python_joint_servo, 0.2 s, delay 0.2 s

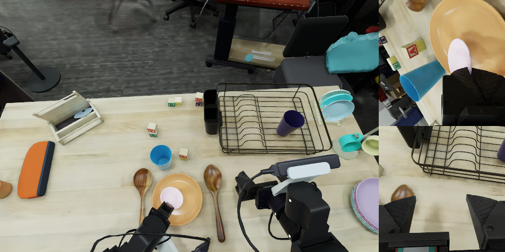R joints 9 47 39 -28 3 1, 301 -210 188, 80 9 -59, 11 -99 0, 81. L joints -46 58 25 -14 -10 83, 227 61 67, 58 -35 -74, -60 44 -67, 2. Camera 147 -1 777, 47 -3 -88, -6 -100 0
right.servo_j([0.158, 0.819, 0.678, -0.489, 0.047, 0.022])
right.gripper.move(0.081)
left.servo_j([-0.797, 1.017, 0.430, -0.252, -0.168, 1.448])
left.gripper.move(0.002)

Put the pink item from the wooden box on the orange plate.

right.gripper.move(0.080)
left.servo_j([-0.826, 1.146, 0.328, 0.044, -0.184, 1.406])
left.gripper.move(0.001)
